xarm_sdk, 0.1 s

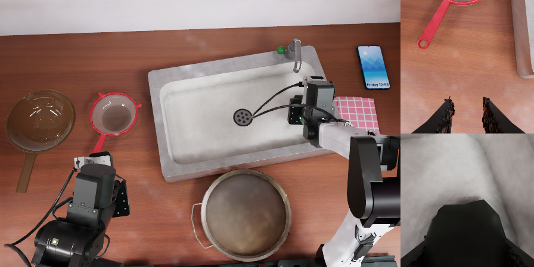R 454 -276 27, 65 -12 -75, -12 -99 6, 47. L 197 232 176, 56 6 -83, 10 -100 0, 21. Camera 19 34 909, 38 -1 -93, -4 -100 -1
right.set_servo_cartesian([453.6, -275.8, 27.0, 175.7, -40.9, -4.0])
right.set_gripper_position(457)
left.set_servo_cartesian([196.6, 232.1, 176.5, -179.8, -34.4, 5.4])
left.set_gripper_position(206)

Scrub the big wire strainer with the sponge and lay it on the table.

right.set_servo_cartesian([438.1, -276.0, 32.5, 176.8, -31.4, -1.8])
right.set_gripper_position(54)
left.set_servo_cartesian([196.5, 232.2, 176.3, -179.9, -34.5, 5.4])
left.set_gripper_position(208)
